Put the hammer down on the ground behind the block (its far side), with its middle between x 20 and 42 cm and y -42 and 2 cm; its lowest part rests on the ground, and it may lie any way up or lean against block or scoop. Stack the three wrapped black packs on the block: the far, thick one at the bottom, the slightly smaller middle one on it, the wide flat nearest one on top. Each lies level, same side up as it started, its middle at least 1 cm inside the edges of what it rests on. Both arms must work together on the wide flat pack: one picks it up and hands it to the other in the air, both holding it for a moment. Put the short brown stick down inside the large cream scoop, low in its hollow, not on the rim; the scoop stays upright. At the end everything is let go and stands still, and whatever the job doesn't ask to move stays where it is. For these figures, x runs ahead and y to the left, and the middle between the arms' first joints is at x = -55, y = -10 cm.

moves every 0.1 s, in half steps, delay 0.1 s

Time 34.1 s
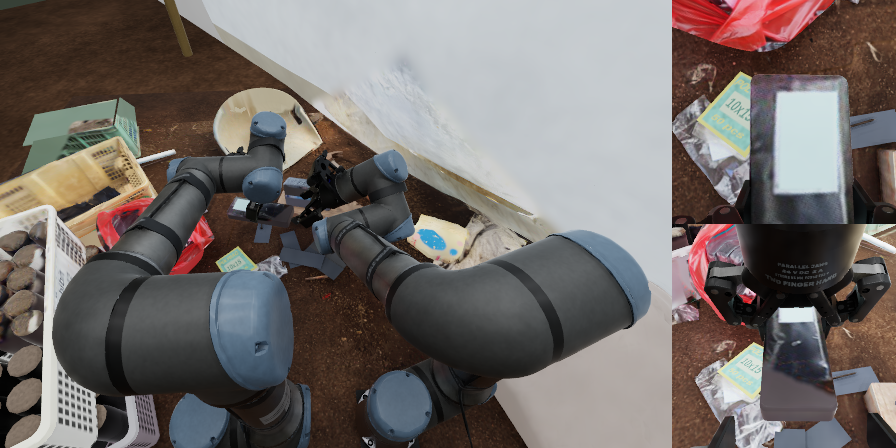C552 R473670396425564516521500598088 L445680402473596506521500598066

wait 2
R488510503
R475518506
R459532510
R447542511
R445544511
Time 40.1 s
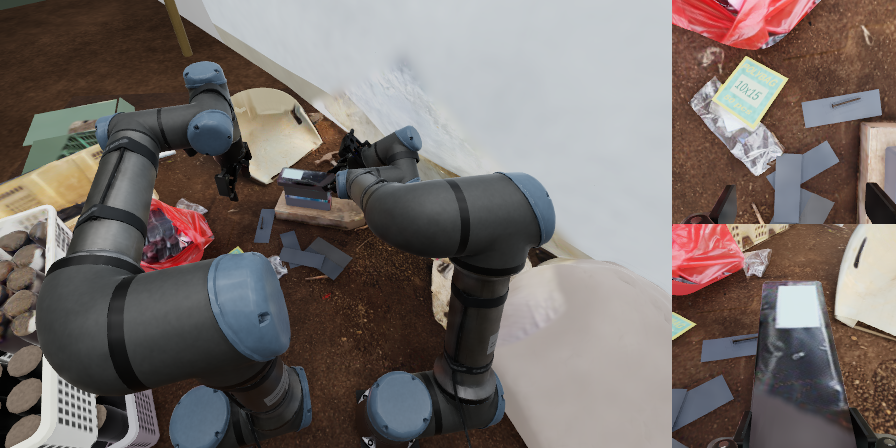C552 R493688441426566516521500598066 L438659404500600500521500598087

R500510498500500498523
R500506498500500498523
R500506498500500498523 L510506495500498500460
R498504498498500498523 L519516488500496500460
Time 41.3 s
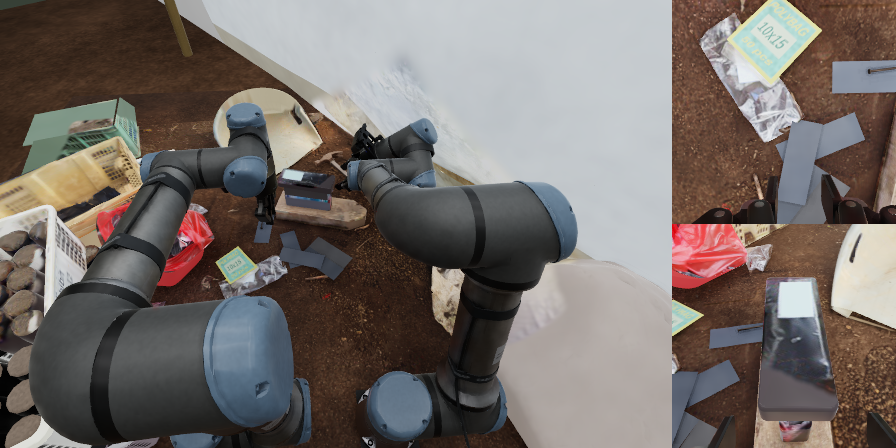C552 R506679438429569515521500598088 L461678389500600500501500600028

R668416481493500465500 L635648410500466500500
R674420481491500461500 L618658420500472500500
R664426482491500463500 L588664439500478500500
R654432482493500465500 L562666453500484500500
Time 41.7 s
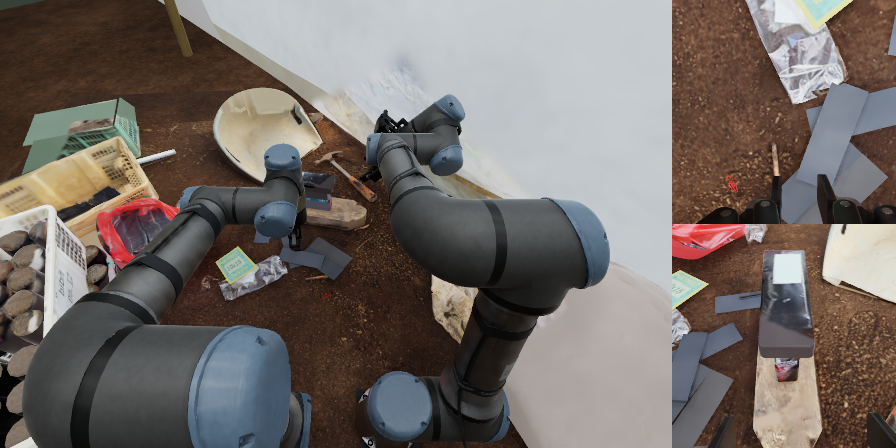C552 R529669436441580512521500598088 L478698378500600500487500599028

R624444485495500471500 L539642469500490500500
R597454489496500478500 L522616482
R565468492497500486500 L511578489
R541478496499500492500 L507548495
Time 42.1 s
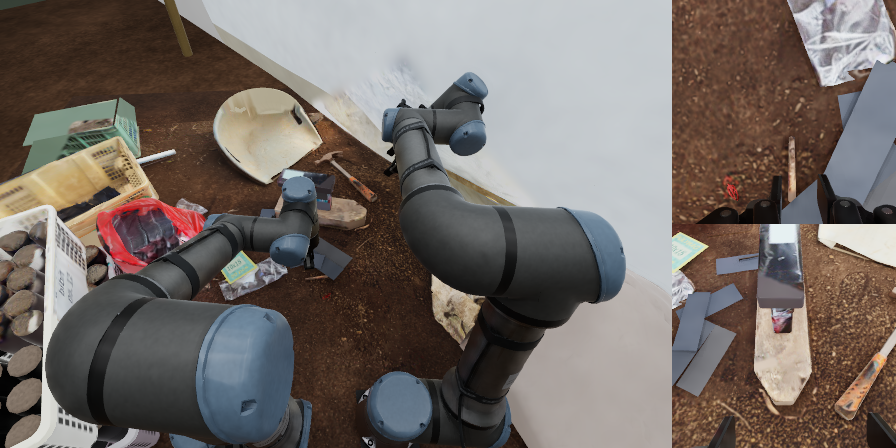C552 R541664435450586510521500598088 L482712376500600500484500599028

R522486498 L502526496
R512490499 L502512498
R506494501 L500506498
R502494500 L500504498
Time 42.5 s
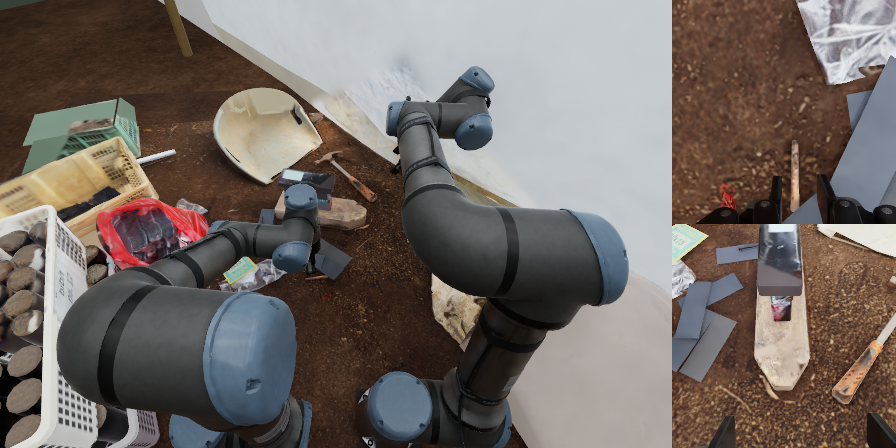C552 R543663434451587510521500598088 L482715375500600500484500599028

R502496500
hold
hold
hold
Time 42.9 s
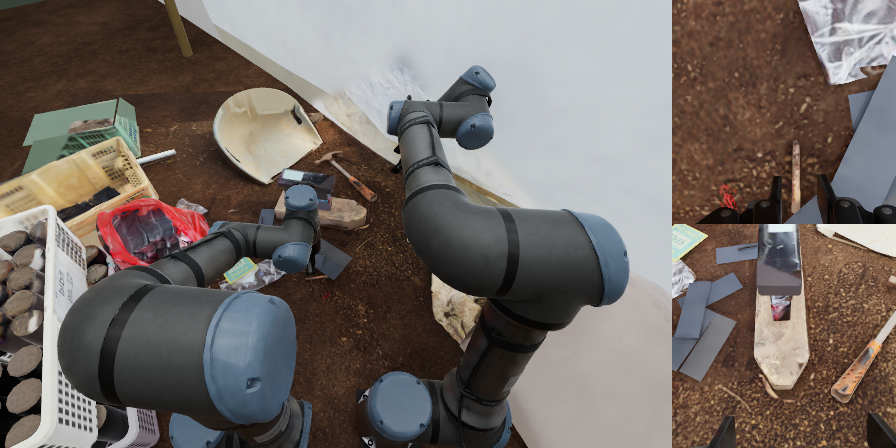C552 R544663434451587510521500598088 L482715375500600500484500599028

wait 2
L502512500
L504526502
L504552500
L504572500500498500500
L502574500
L502570500
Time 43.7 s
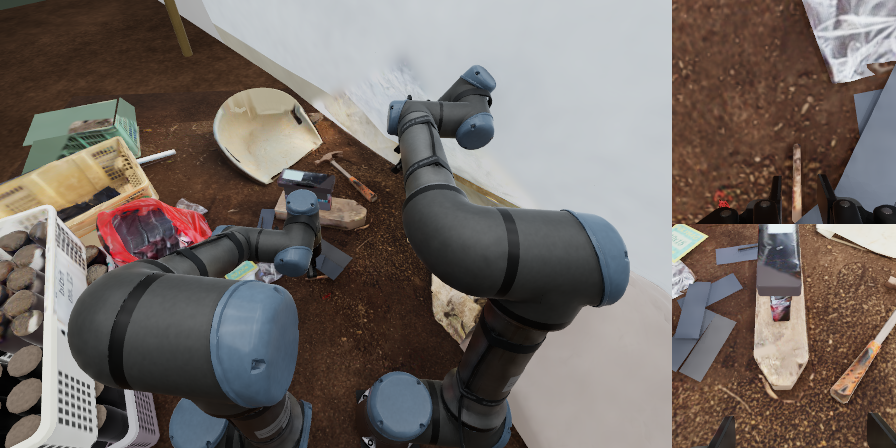C552 R544663434451587510521500598088 L483722375500600500483500599028

L500552500
L500536500
L500522500
L500514500
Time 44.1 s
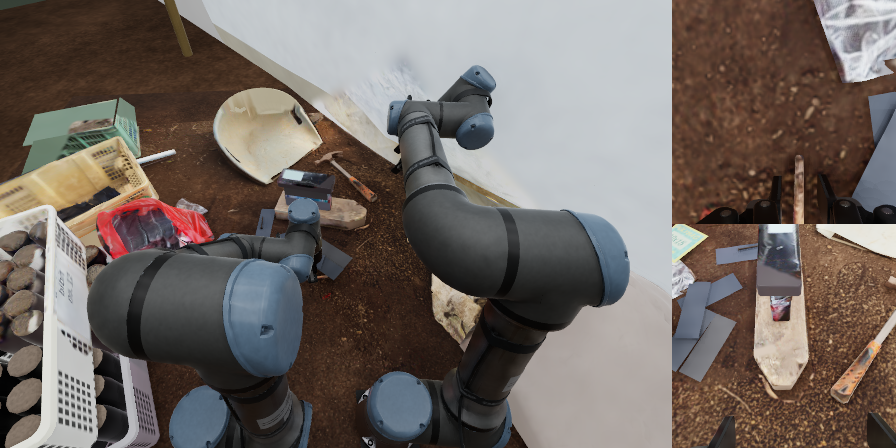C552 R544663434451587510521500598088 L483728375500600500483500598028

L500508500500500500472
L500504500500500500472
L500502500500500500472
hold
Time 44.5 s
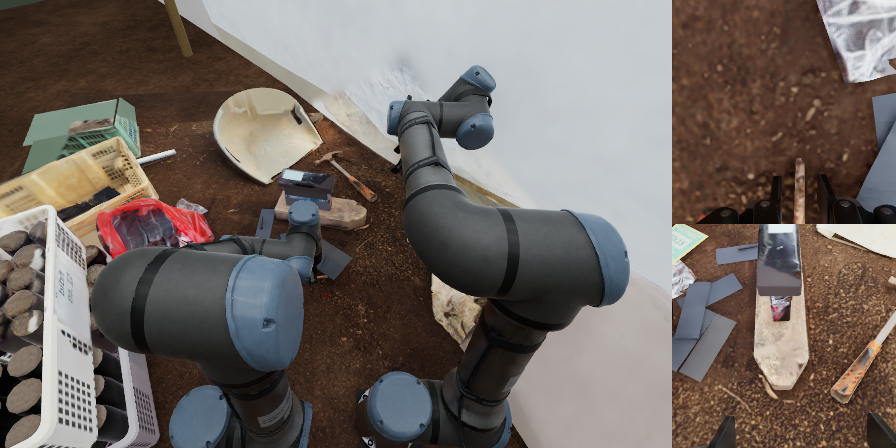C552 R544663434451587510521500598088 L483729375500600500483500598020

L500502500500500500480
L500500500500500500494
L490500499500500500495
L480498496500500500495
L468488493
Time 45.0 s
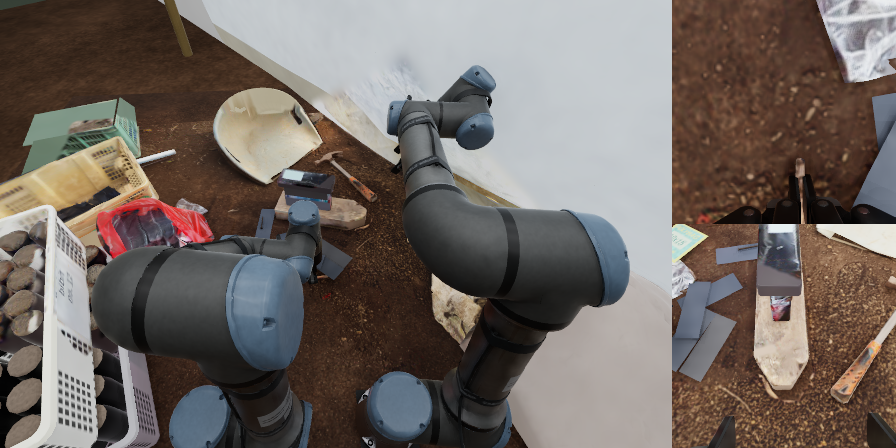C552 R544663434451587510521500598088 L483729375500600500483500599006

L457478492
L463452493
L468428495
L478424496
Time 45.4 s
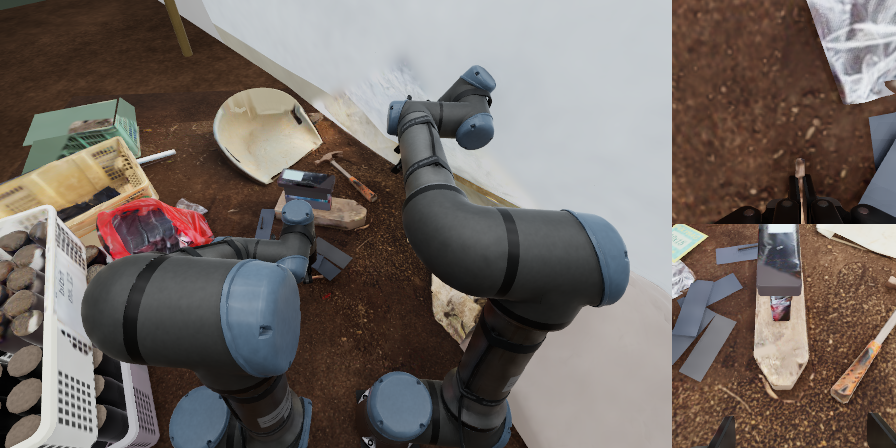C552 R544663434451587510521500598088 L478726374500600500483501599006

L486426499
L490446501
L494464501
L496480502
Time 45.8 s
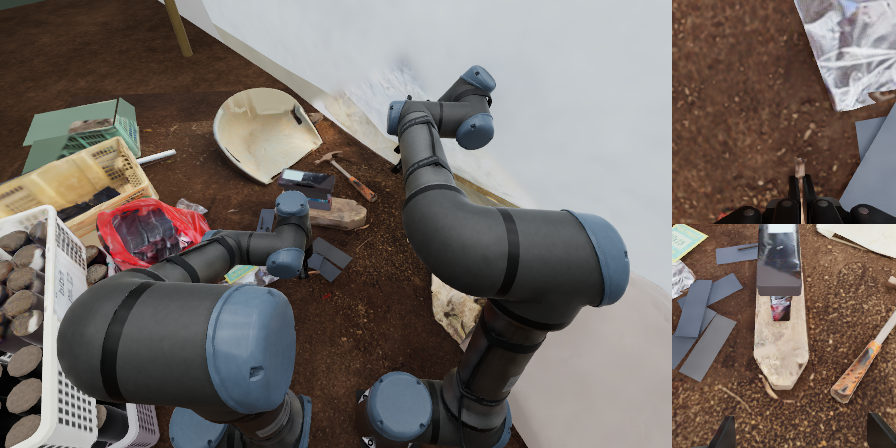C552 R544663434451587510521500598088 L477718374500600500483501599006

L498488502
L498492502
L498494502
hold
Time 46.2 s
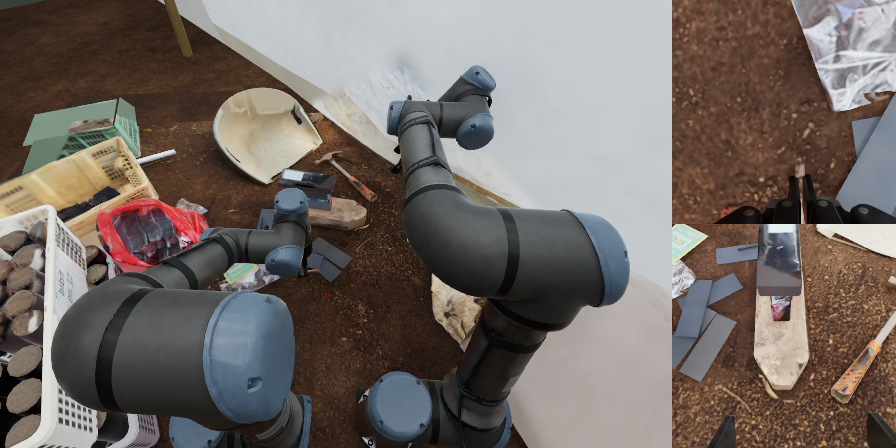C552 R544663434451587510521500598088 L476716374500600500483500598006

hold
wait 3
L499490508
L497478514502500502495
L493442532504502502495
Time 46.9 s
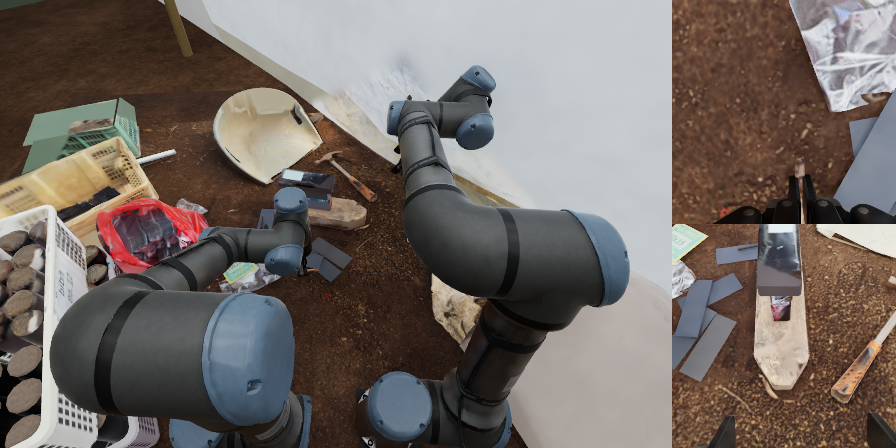C552 R544663434451587510521500598088 L476716375500600500483500598006

L488408547
L482366569508502501495
L476336586508502501495
L470322608512504501495
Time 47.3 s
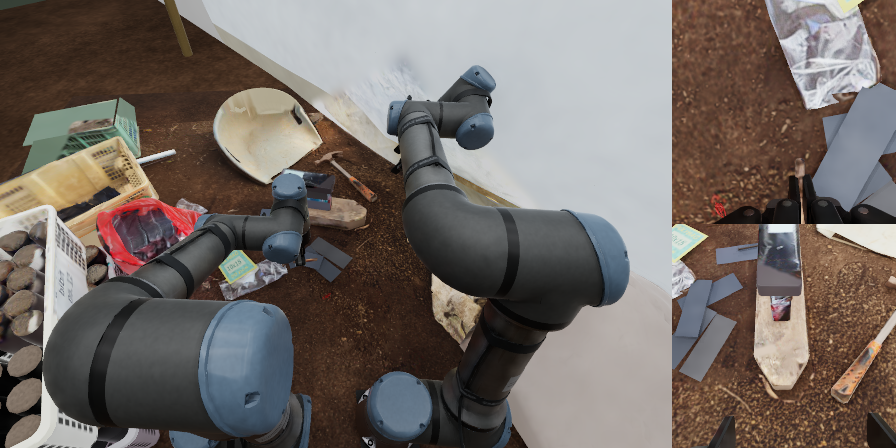C552 R544663434451587510521500598088 L475704381500600502483498599006

L465318625512504503495
L459336651514506503495
L453356671516506503495
L447394690518506504495
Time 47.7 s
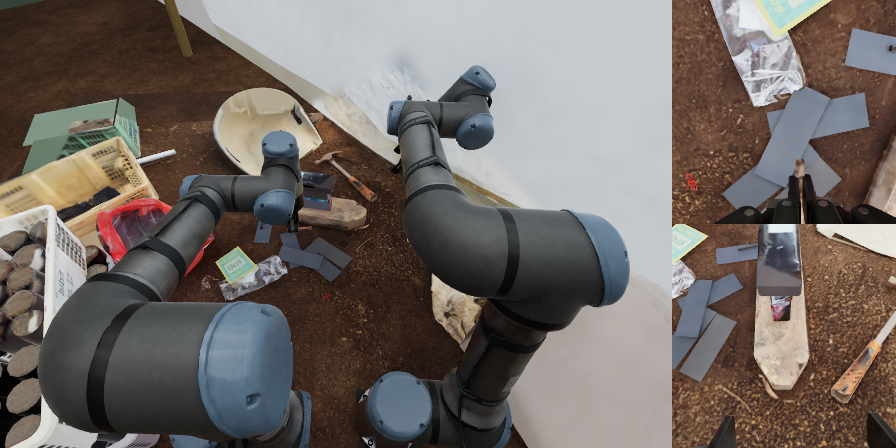C552 R544663434451587510521500598088 L470683397499600508485492599006

L444424706520506502495
L441454716520506502495
L440474724522508502495
L438488727522508502495
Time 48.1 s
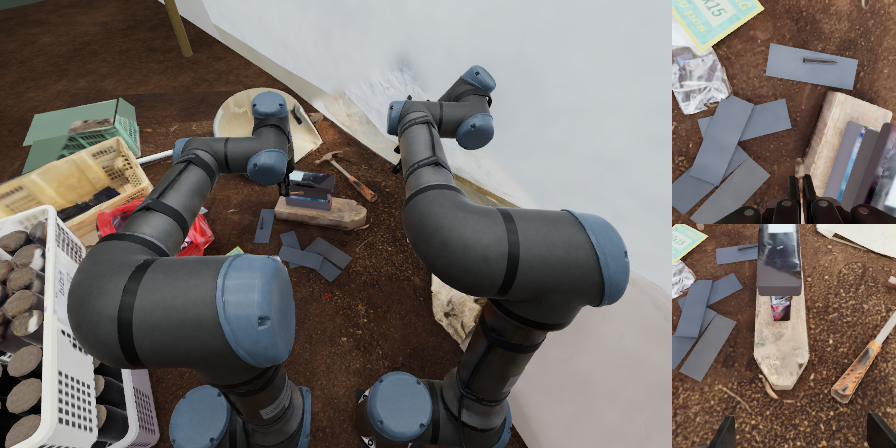C552 R544663434451587510521500598088 L464674422498599516488484598006

L438496729522508502495
L438506729522508502495
L438514727522508502495
L440528726522508502495
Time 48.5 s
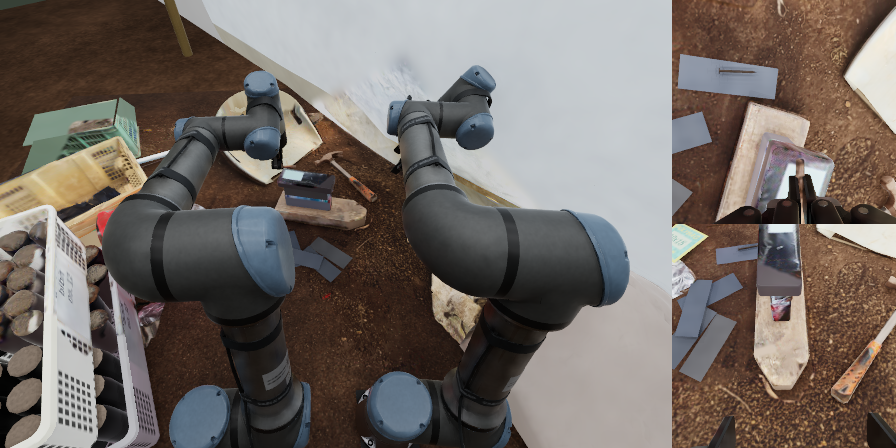C552 R544663434451587510521500598088 L456673450498597525492474596006

L440542726520506502495
L440560722520506502495
L441574718520506502495
L443590712520506502495
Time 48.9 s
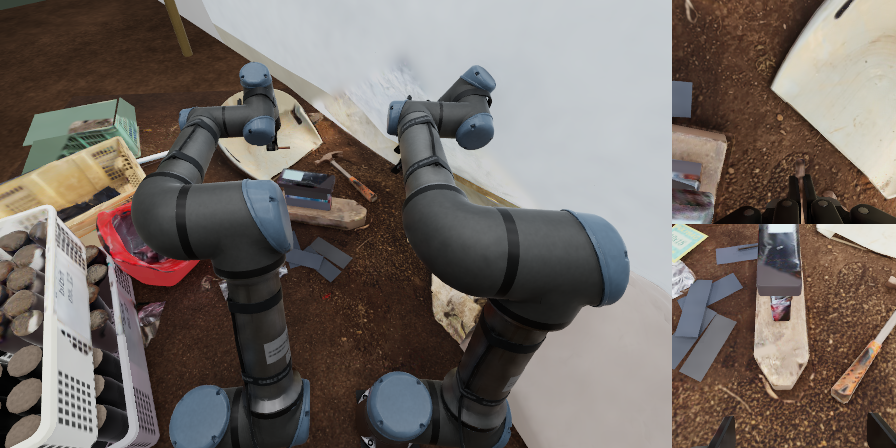C552 R544663434451587510521500598088 L449678477498594534495466594006

L443602708520508502495
L446610704520508500495
L446616702520508500495
L446618698518506500495
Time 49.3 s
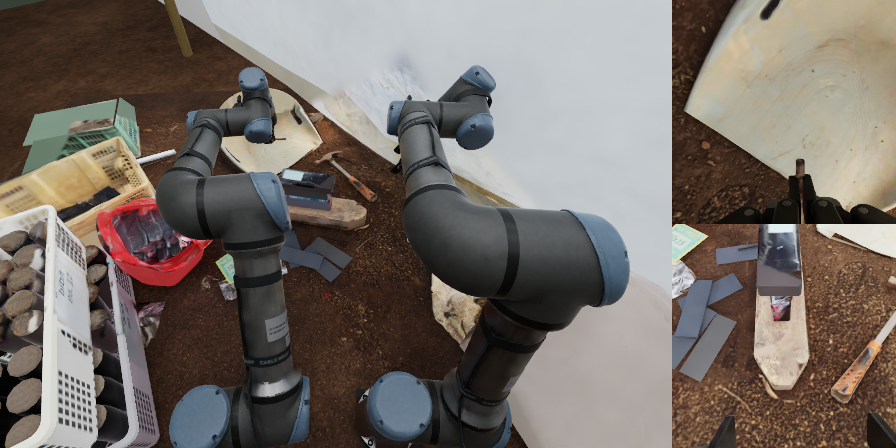C552 R544663434451587510521500598088 L441691506499590543498457590006

L447620694518506500495
L456628661516506499495
L465638627512504501495
L479628582508504501495
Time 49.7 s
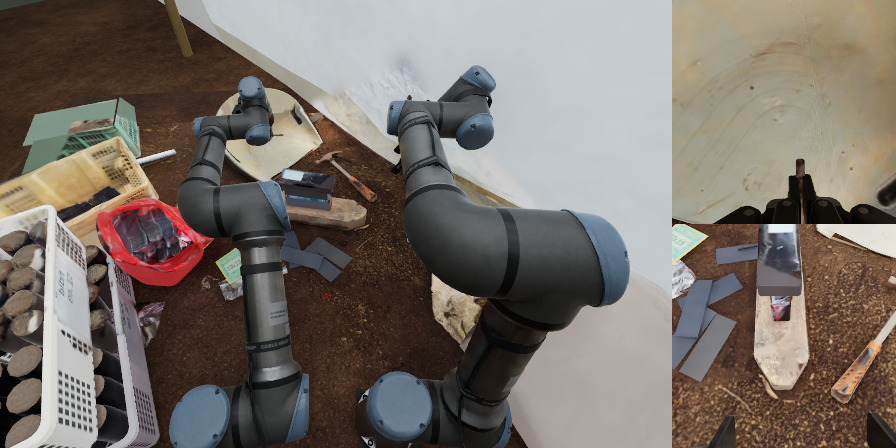C552 R544663434451587510521500598088 L436704525500587549500451587006

L488616549
L494594526
L497576512
L500554504
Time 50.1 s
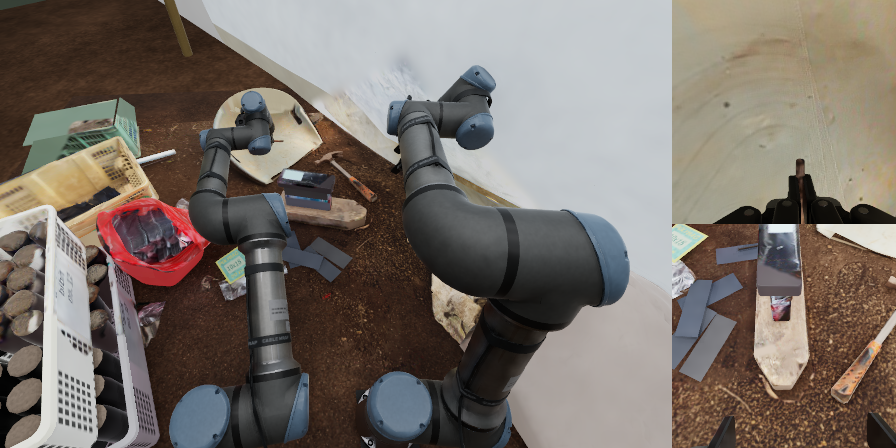C552 R544663434451587510521500598088 L434716531500586550501450586006

L500538502
L500528500498500500514
L500520498498500500514
L500514498498500500514
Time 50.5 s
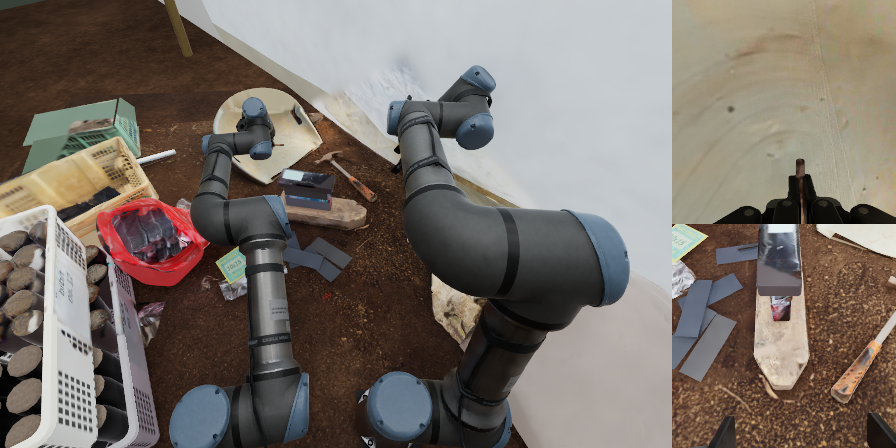C552 R544663434451587510521500598088 L434720531500586550501450586008

L500508498500500500514
L501492490500500500510
L502478482
L500436460
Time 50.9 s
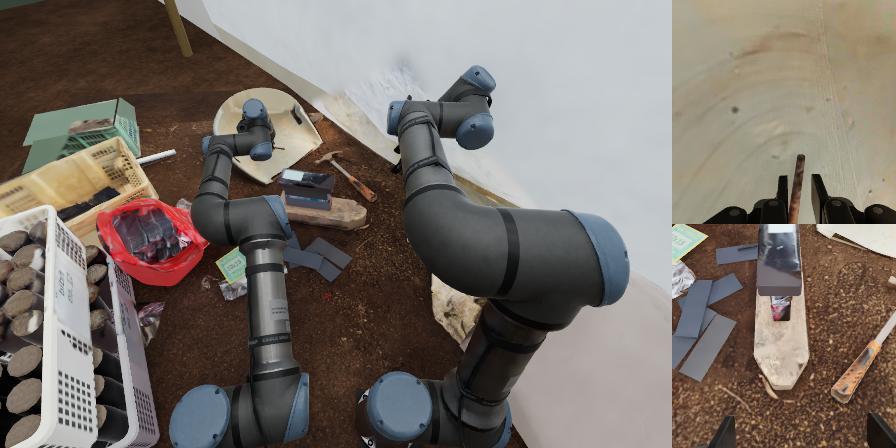C552 R544663434451587510521500598088 L434720530500587550501450587020

L497400438498500500500
L486376404492500499540
L477360375488500499540
L465354348482500498540
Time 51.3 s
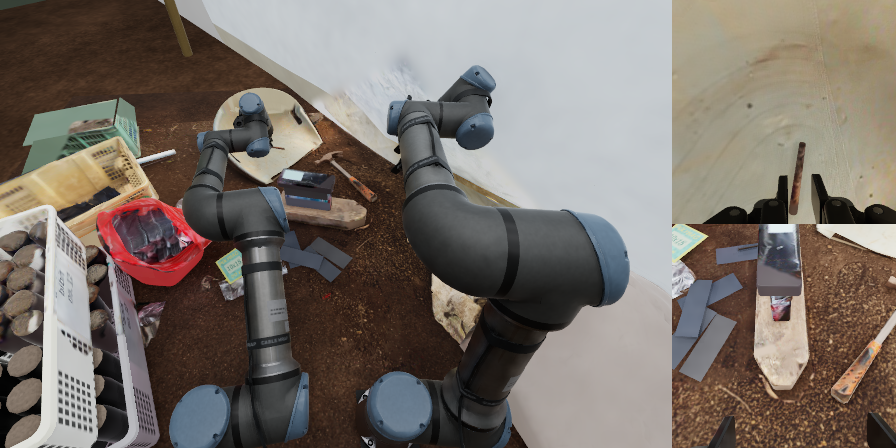C552 R544663434451587510521500598088 L433707520500588548501452588024

L457356328476500500540
L450358313472500500540
L447360307470500499540
L446368315470500499532
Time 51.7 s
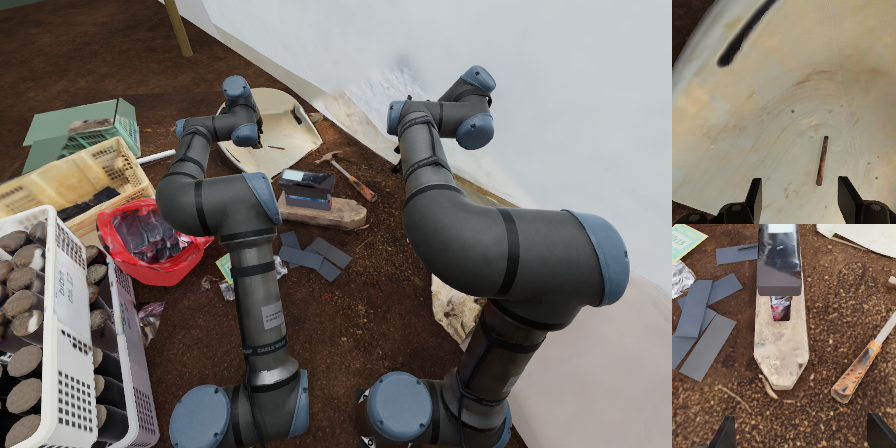C552 R544663434451587510521500598088 L428692502500592539501461592059

L449378325472500500529
L460400358478500500524
L468422387482500500513
L480448426488500501500
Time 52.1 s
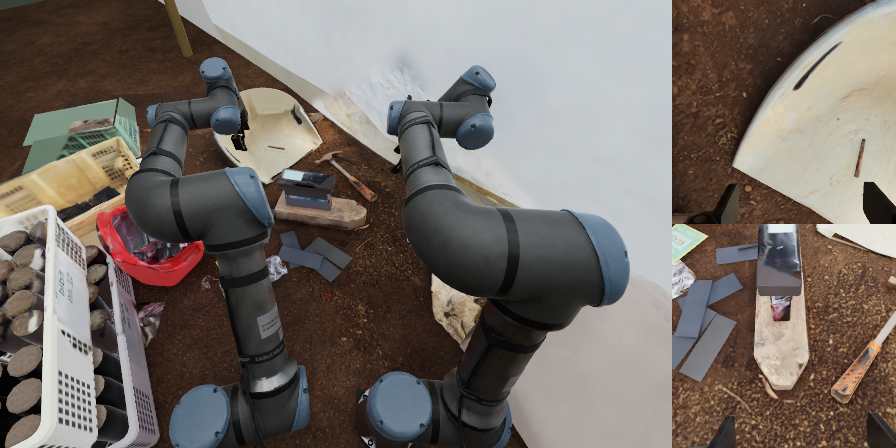C552 R544663434451587510521500598088 L422678482500596529501471596088

L488468455492500499500
L494482475
L497490488
L501496494
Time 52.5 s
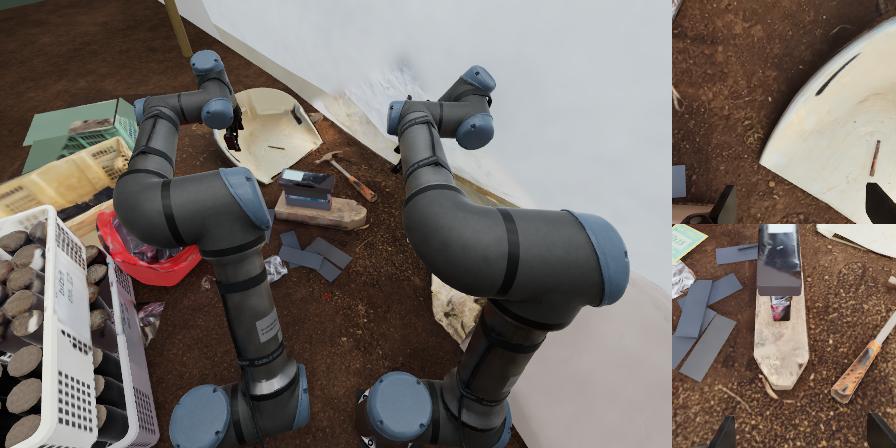C552 R544663434451587510521500598088 L420675477500597526501474597088

L500496496
hold
hold
hold
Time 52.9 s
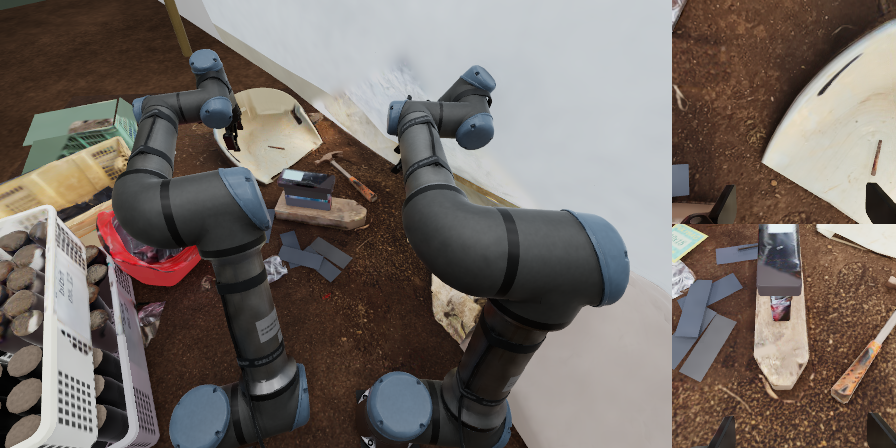C552 R544663434451587510521500598088 L420674477500597526500474597088

hold
hold
hold
hold
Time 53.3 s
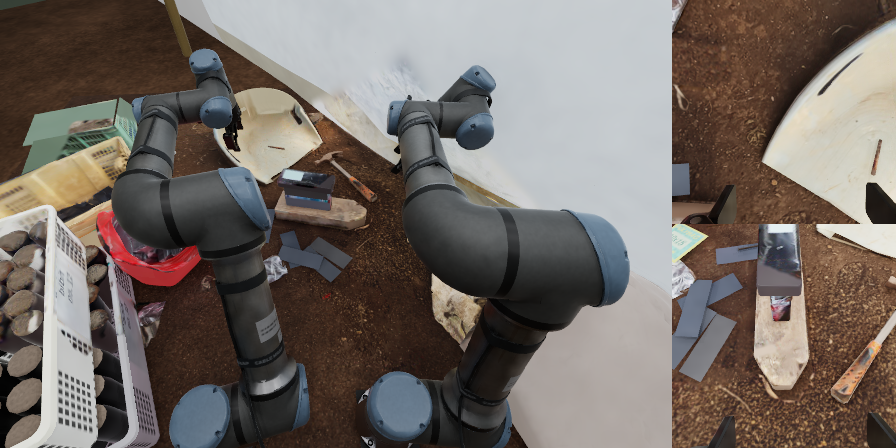C552 R544663434451587510521500598088 L420674477500597526500474597088

hold
hold
hold
hold
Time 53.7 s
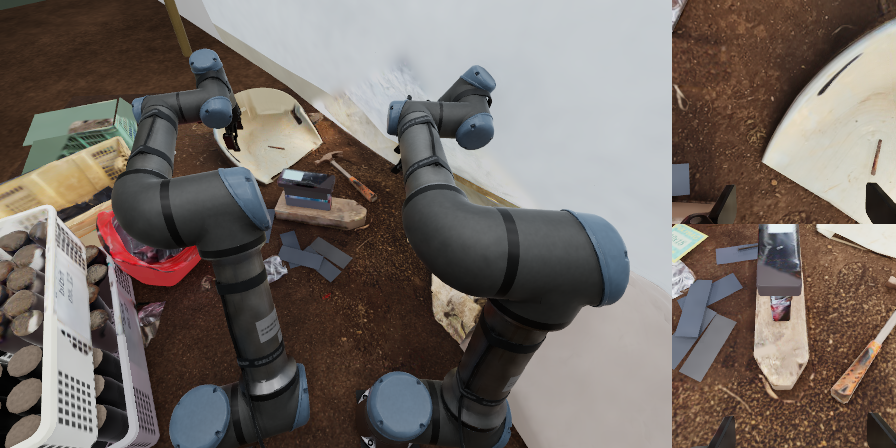C552 R544663434451587510521500598088 L420674477500597526500474597088

hold
hold
hold
hold
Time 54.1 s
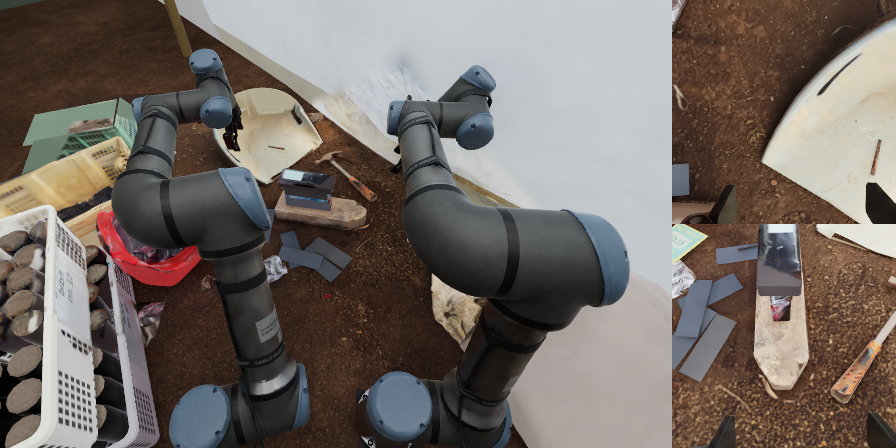C552 R544663434451587510521500598088 L420674477500597526501474597088

done
